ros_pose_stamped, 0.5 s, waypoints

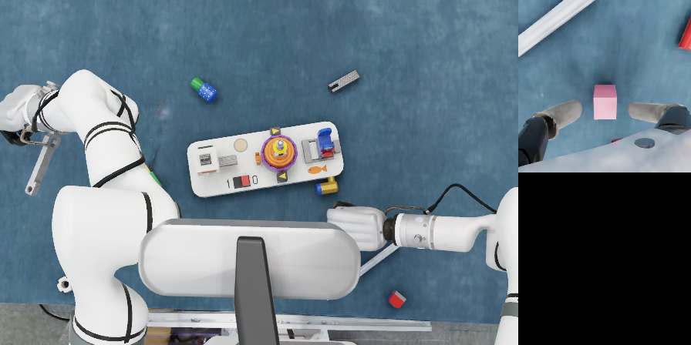R 253 -129 40, 0 1 -100, -7 100 1, 43, tips -3 89 131, -16 125 153, -14 79 81, -30 80 71, -46 83 61. L 410 386 221, -1 -25 -97, 36 90 -24, 9, tips -2 95 117, 20 107 143, 18 80 82, 34 81 71, 54 79 71. Camera 199 41 1120, 15 0 -99, 1 -100 0
right_pose: {position: {x: 0.2530, y: -0.1290, z: 0.0395}, orientation: {x: 0.033, y: -0.999, z: -0.003, w: 0.001}}
right_gripper: {position: 0.0430}
right_thumb: {thumb_x: -0.0026, thumb_y: 0.0887, thumb_z: 0.1315}
right_index: {index_x: -0.0156, index_y: 0.1254, index_z: 0.1525}
right_middle: {middle_x: -0.0139, middle_y: 0.0792, middle_z: 0.0808}
right_ring: {ring_x: -0.0303, ring_y: 0.0797, ring_z: 0.0706}
right_little: {little_x: -0.0459, little_y: 0.0831, little_z: 0.0610}
left_pose: {position: {x: 0.4104, y: 0.3865, z: 0.2214}, orientation: {x: 0.180, y: 0.975, z: -0.127, w: 0.018}}
left_gripper: {position: 0.0094}
left_thumb: {thumb_x: -0.0020, thumb_y: 0.0945, thumb_z: 0.1166}
left_index: {index_x: 0.0205, index_y: 0.1074, index_z: 0.1429}
left_middle: {middle_x: 0.0180, middle_y: 0.0796, middle_z: 0.0815}
left_ring: {ring_x: 0.0335, ring_y: 0.0808, ring_z: 0.0706}
left_little: {little_x: 0.0543, little_y: 0.0790, little_z: 0.0708}

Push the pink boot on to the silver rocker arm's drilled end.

right_pose: {position: {x: 0.2536, y: -0.1292, z: 0.0251}, orientation: {x: 0.031, y: -1.000, z: -0.004, w: 0.001}}
right_gripper: {position: 0.0404}
right_index: {index_x: -0.0155, index_y: 0.1261, index_z: 0.1526}
right_little: {little_x: -0.0459, little_y: 0.0831, little_z: 0.0611}
left_pose: {position: {x: 0.4105, y: 0.3863, z: 0.2213}, orientation: {x: 0.180, y: 0.975, z: -0.127, w: 0.018}}
left_gripper: {position: 0.0000}
left_thumb: {thumb_x: -0.0019, thumb_y: 0.0944, thumb_z: 0.1168}
left_index: {index_x: 0.0204, index_y: 0.1068, index_z: 0.1427}
